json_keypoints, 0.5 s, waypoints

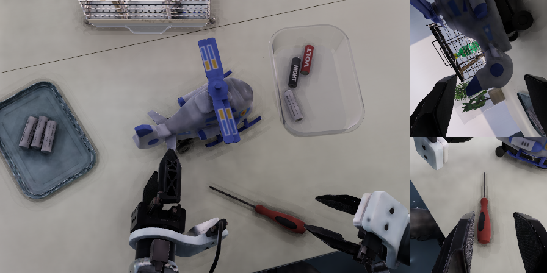R 165 -119 73, 56 71 -42, 79 -62 -1, 36. L 270 65 74, 94 -25 -25, -13 41 -90, 63. Camera 87 50 700, 33 -7 -94, -22 -98 0
{"right": {"points": [98.4, -204.2, 123.9, 143.6, -101.3, 73.5, 187.3, -135.7, 73.0]}, "left": {"points": [158.1, 95.1, 103.8, 265.0, 82.1, 36.6, 275.8, 48.3, 111.6]}}

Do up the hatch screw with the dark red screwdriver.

{"right": {"points": [98.2, -204.0, 124.0, 143.4, -101.1, 73.5, 187.4, -135.9, 73.1]}, "left": {"points": [153.5, 95.7, 106.0, 260.3, 82.9, 38.1, 271.4, 48.7, 114.1]}}
